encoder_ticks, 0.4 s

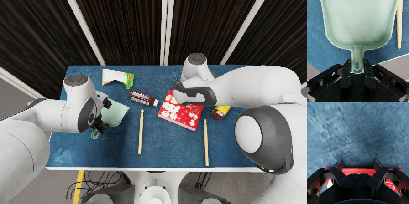R joints -9 36 18 -116 -23 150 2, 593 -152 11, 3 -2 -100, -37 -93 0, 85. L joints 15 -9 -13 -155 4 132 -23, 341 274 123, -24 8 -97, -39 -92 3, 29. Camera 167 -2 874, 39 3 -92, 3 -100 -2
1944,2453,2253,733,1788,3749,2070,85,2214,1949,1896,289,2089,3550,1788,29

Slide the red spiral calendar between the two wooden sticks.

1942,2366,2295,571,1778,3804,2048,85,2216,1945,1876,153,2012,3673,1566,0
